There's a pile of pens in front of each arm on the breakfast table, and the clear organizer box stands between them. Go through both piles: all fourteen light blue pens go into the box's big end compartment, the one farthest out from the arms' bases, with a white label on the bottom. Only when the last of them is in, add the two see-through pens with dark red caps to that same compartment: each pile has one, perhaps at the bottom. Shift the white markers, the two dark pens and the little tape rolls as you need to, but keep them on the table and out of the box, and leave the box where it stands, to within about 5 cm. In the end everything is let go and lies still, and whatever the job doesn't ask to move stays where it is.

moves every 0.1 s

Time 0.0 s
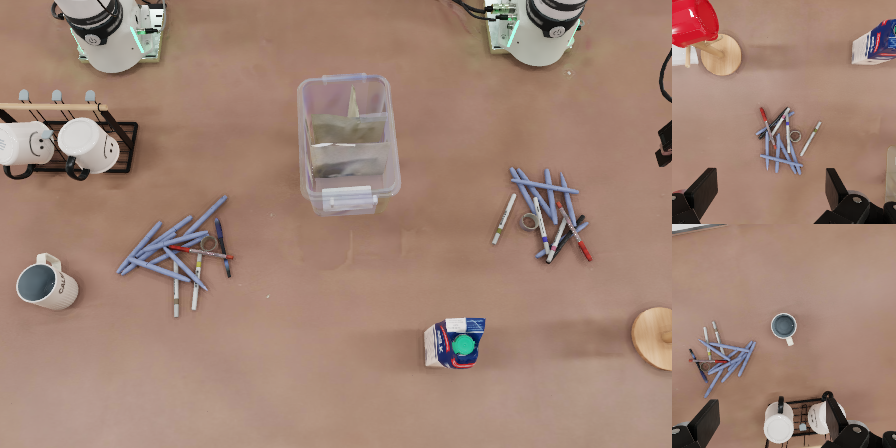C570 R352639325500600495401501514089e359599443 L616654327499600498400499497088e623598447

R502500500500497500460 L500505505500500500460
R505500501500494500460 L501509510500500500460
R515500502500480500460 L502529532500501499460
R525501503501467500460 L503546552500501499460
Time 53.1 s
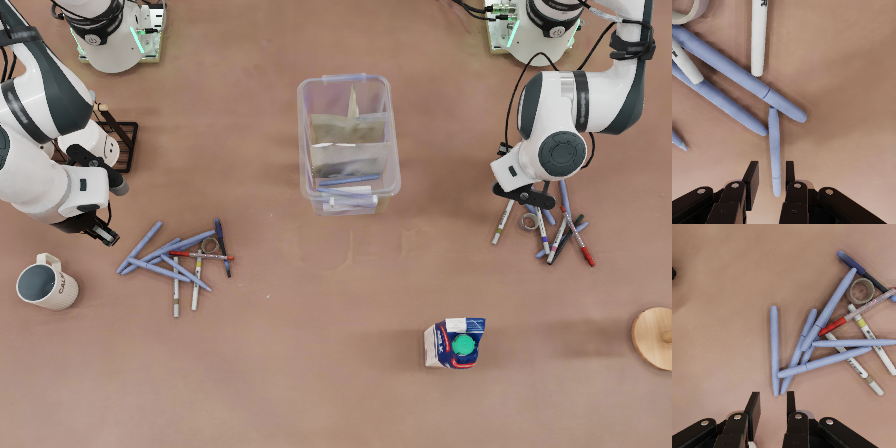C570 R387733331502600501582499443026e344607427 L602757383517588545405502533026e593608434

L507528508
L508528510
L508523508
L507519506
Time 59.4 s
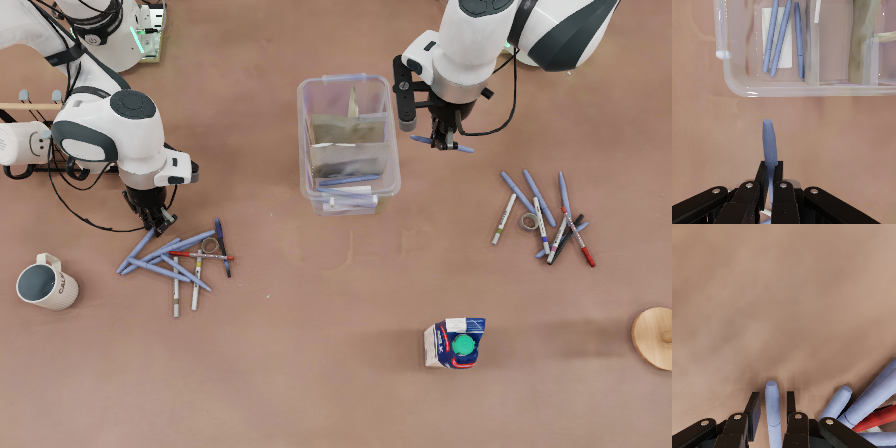C570 R396765346481594473582500443026e354614415 L545710367500600500495500600008e621597448

R501503503 L471500499
R501503503 L454501496499500501491
R501503503501500500474 L437503492498499503491
R501503503501500500474 L427506487496499505491
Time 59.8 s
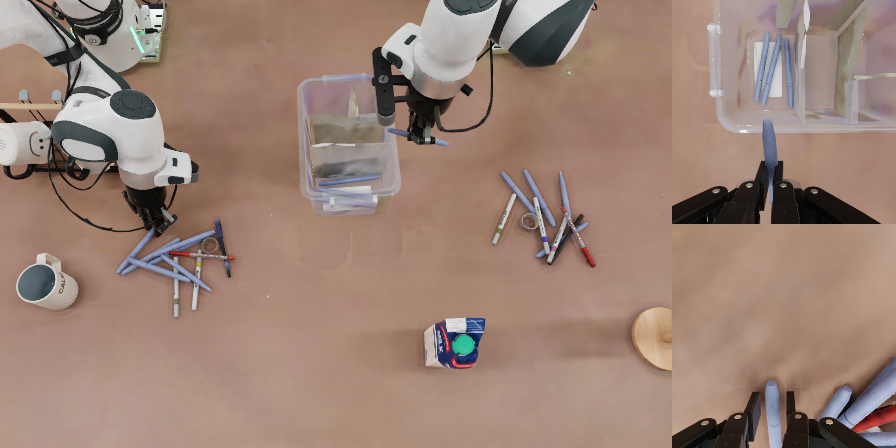C570 R396765346481594473582500443017e354614415 L531708369492600504494496600008e613598449

R501504503501500500475 L423509483494499509491
R500504503501501500491 L423511482494499513491
R500503503501501500492 L441516483494499516491
R500503503501501500492 L460520484495499518491
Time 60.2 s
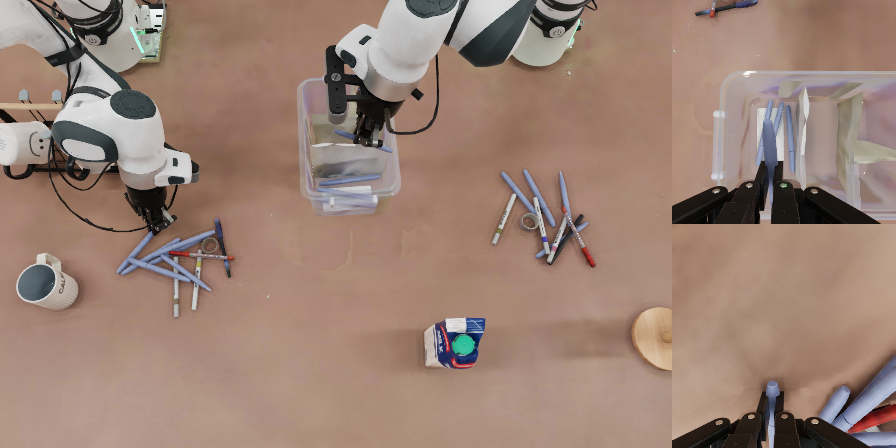C570 R396765345481594472582500443008e354614415 L507709368476597500494498600008e597601452

R500498503 L486530486496499519491
R500493503 L503538490497499520491
R503489508503500499492 L516548494497499517491
R505485512505500497492 L522554497497498514491
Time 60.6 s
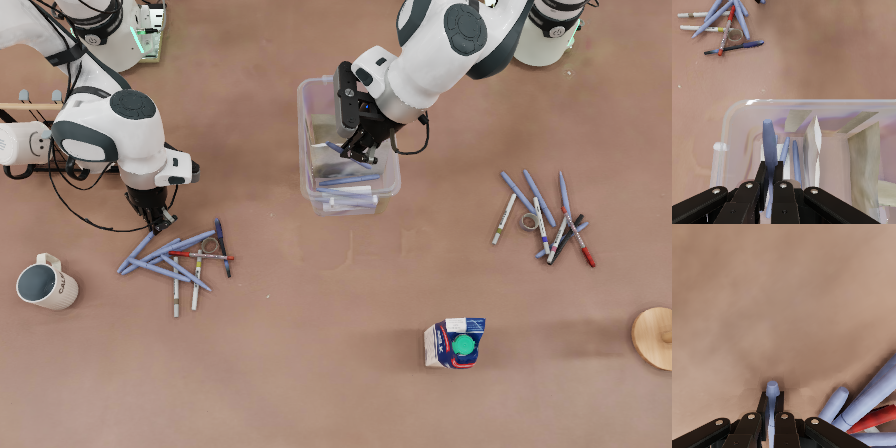C570 R397765346482595474582499442008e354614415 L503718365454589499494498600008e593603450

R511479521510500494492 L522556499497498508491
R513474528513499492492 L520557498498498503491
R509461528512499493492 L518551497
R503450525509499496492 L516546496498499497491
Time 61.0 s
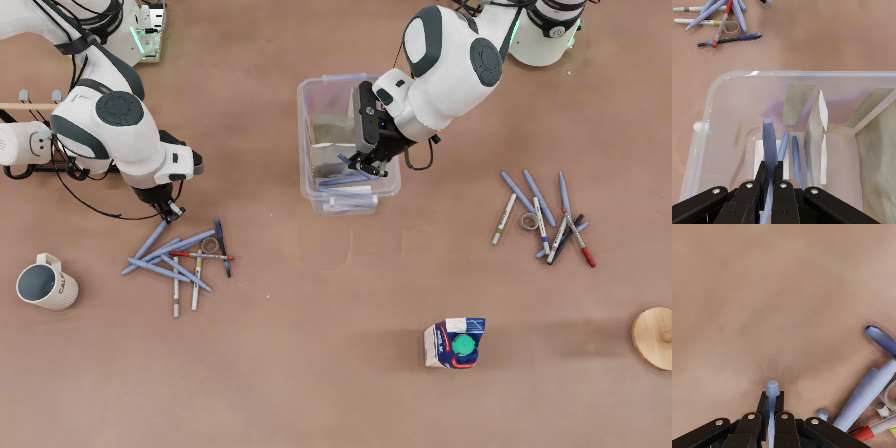C570 R406760352494599488581498441008e352612419 L507732366448585499494498600008e588605448

R498431519504500500492 L514534495498499497491
R493422513500501504492 L511523495498498497491
R484437512498501508492 L509514494498498498491
R485447513498505512492 L508509494498498498491
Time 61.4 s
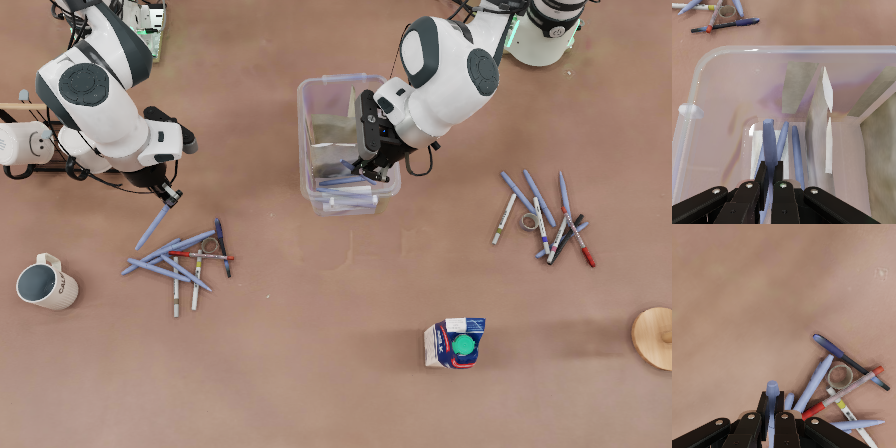C570 R412739353503600492579492439008e356603435 L508737367449586499494498600008e585607447

R491463516499507513492 L508507494498498498491
R512451516501513511492 L508508494498498498491
R536437514501521510492 L508508495498498498514
R558423511501526507492 L508508495498498498512
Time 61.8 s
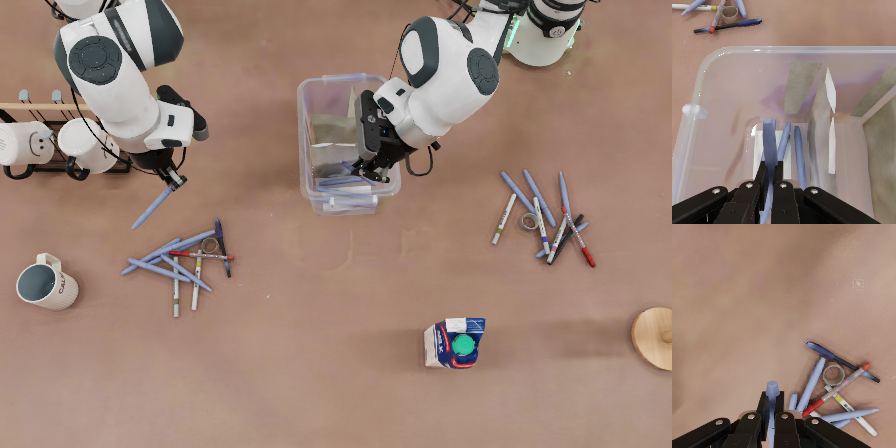C570 R420726357498600495569498428008e374599450 L508737366449586497494499600013e585607447

R572432510501530505492 L508507496499499498512
R569452511501529502492 L507506498
R553474512503523500492 L505505500
R551490511504524499492 L503496501
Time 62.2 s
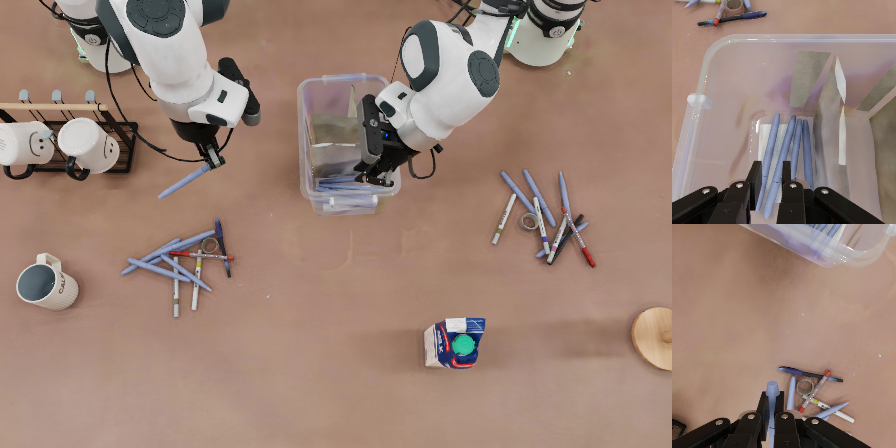C570 R443710359497600495546497411009e382600455 L510739364450587496493500600020e585608446

R558499512506528498492 L501488502
R567505512505531500492 L503467503
R572513511503531504492 L505446504
R559521508501525507492 L524440506501498501500
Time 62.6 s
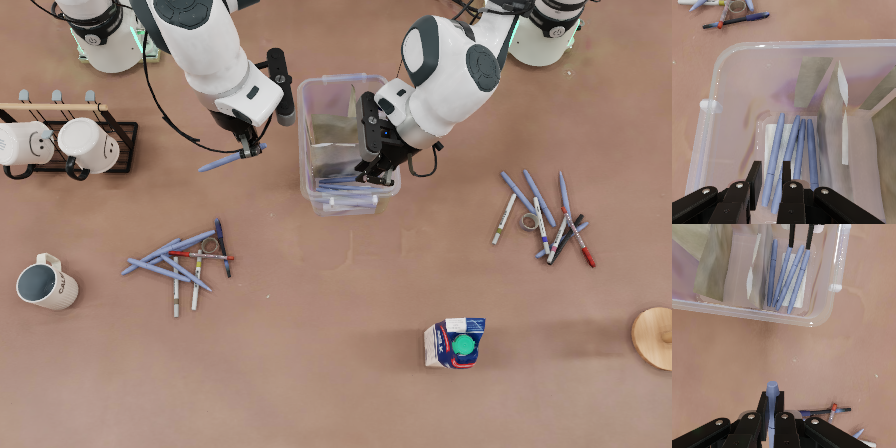C570 R464704363507600500517499402009e393603457 L510733362452588495494502600020e588606447

R544525504501518508492 L543443509502496502500
R523525501501511508492 L572463515504484498500
R508521499502506506492 L584480520505475496500
R500517499503503504492 L567489525505476497500
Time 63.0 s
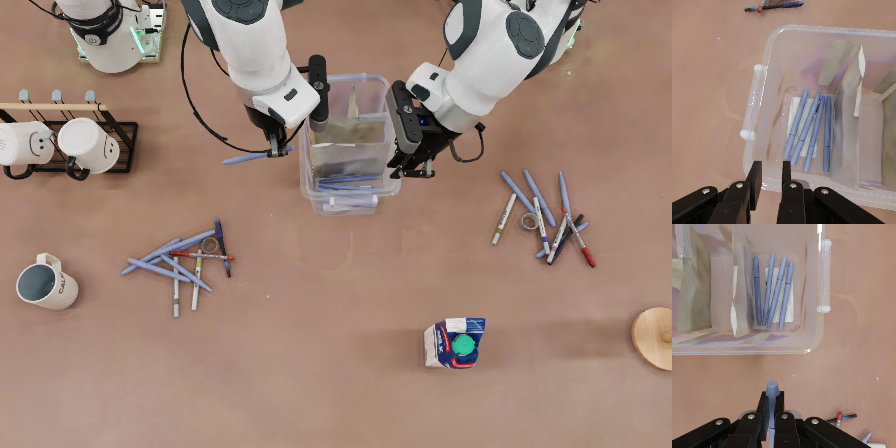C570 R473707363503600497506497400009e405609460 L529723359459590487477504597020e606599449

R498515502504502503492 L555493527506475498505
R498514504504502503492 L545493523506474498505
R499515505504501503492 L560493516506462495505
R500515503502500503492 L576493513508450493500
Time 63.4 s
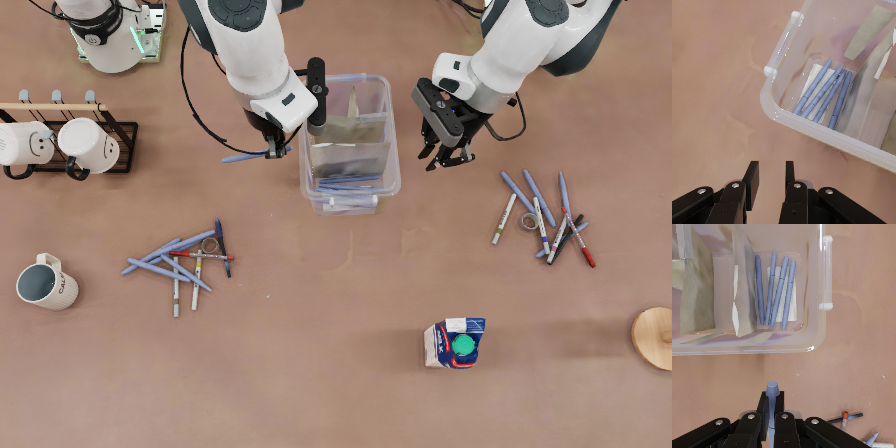C570 R473708364503600501504501400009e406610459 L544723363468593481451501587025e621597452

R500513500501500503492 L592493512510441491500e541497546
R500510498500499503492 L606494513513433491500e537498550
R500505498 L617494514516427490500e533499551
R500501498 L622495514517425492500e528500546
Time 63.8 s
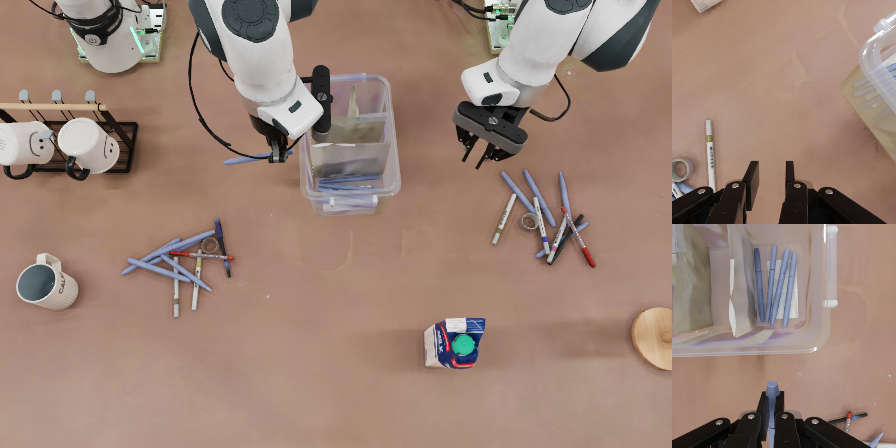C570 R473712363499600501504501400009e409613460 L569724364488598481411498545025e628596460

R500497499 L620496514517426493500
R499496500 L607499513516433496500
R499496501 L594502513514440498500
R499497502 L566502510510455500500
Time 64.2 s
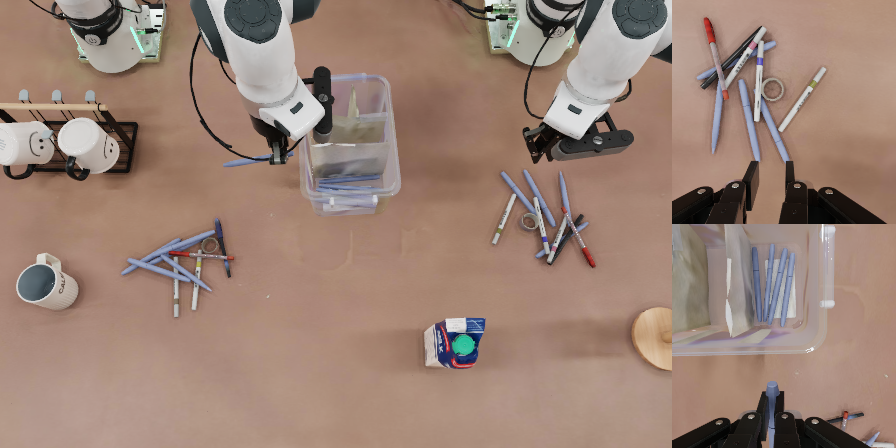C570 R473711363499600500505500400009e410613460 L602725366500600495402499480025e632596466

R499498503 L544500508507468501500
R499498504 L520497506505481501500
R499498504 L507496505503489500500
R499498504 L501495504502493499500
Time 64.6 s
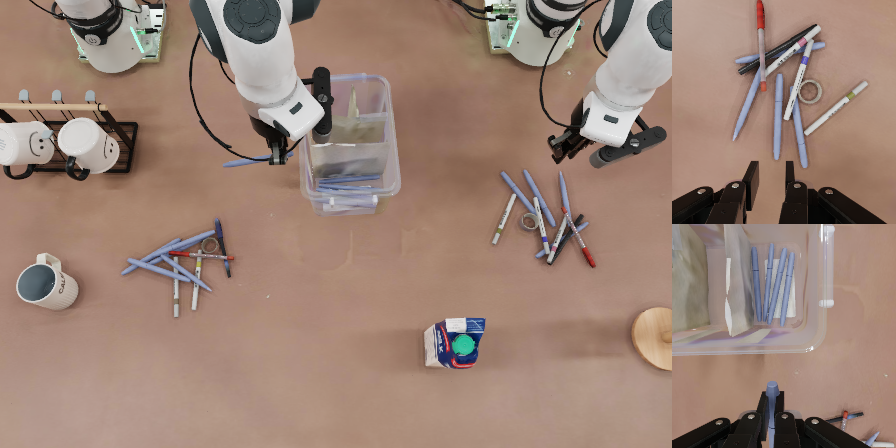C570 R473711362499600500504500400009e410613460 L610726367500600499407499462025e632596467

R500498504 L500495503502495499500
R500498504 L500495503502496499500
R500499504 L500494503502496499500
R499500503 L500495502501497500500
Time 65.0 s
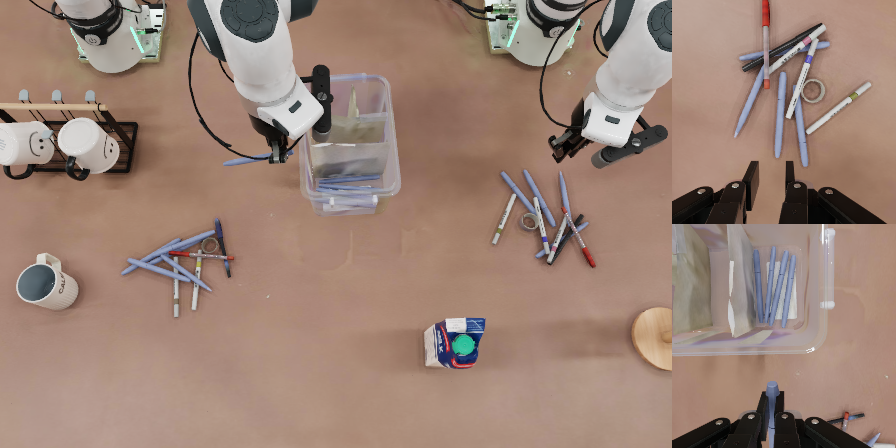C570 R473710363500600501505501400009e409613459 L610725368500600500409500459025e632596467

R499502502 L499496501
R498502501 L500497501
R499502500 L501498502
L501499502
